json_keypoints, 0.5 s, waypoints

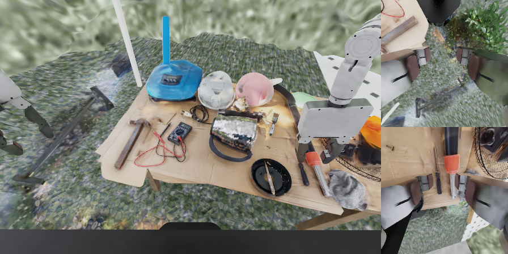R 394 -492 782, -9 -25 -96, -23 -94 26, 71. L 390 545 898, -14 -16 -98, -72 69 -1, 83. Base. Head 0 50. Camera 62 -2 1373, 64 0 -77, 0 -100 0
{"right": {"points": [404.8, -462.6, 897.6, 403.9, -449.6, 770.0, 383.2, -534.6, 793.8]}, "left": {"points": [406.9, 564.2, 1015.5, 353.3, 580.8, 897.7, 427.6, 509.6, 898.8]}, "base": [0.0, 0.0, 0.000], "head": [0.001, 0.874]}

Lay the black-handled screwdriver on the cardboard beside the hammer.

{"right": {"points": [375.5, -477.3, 888.3, 380.5, -445.6, 768.1, 368.0, -509.7, 768.5]}, "left": {"points": [407.0, 564.2, 1015.6, 353.5, 580.7, 897.7, 427.4, 509.8, 898.8]}, "base": [-0.1, 0.0, -0.007], "head": [0.002, 0.874]}
